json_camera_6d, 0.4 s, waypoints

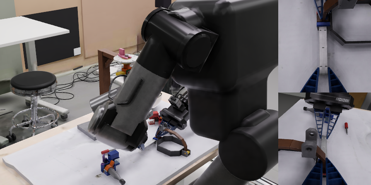R 76 163 1475, -66 60 -45, -74 -42 52, 5. L 5 206 1411, 35 62 70, 75 26 -61, 14. Camera 768, 0 -92 -40
{"right": {"position": [0.076, 0.163, 1.475], "rotation": [-0.126, -0.680, -0.722, -0.741, -0.420, 0.524], "gripper": 0.005}, "left": {"position": [0.005, 0.206, 1.411], "rotation": [0.560, -0.742, 0.368, 0.749, 0.264, -0.608], "gripper": 0.014}}

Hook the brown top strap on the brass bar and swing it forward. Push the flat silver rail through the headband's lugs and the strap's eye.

{"right": {"position": [0.076, 0.164, 1.475], "rotation": [-0.126, -0.680, -0.722, -0.741, -0.420, 0.525], "gripper": 0.000}, "left": {"position": [0.013, 0.203, 1.416], "rotation": [0.559, -0.743, 0.367, 0.748, 0.261, -0.610], "gripper": 0.000}}
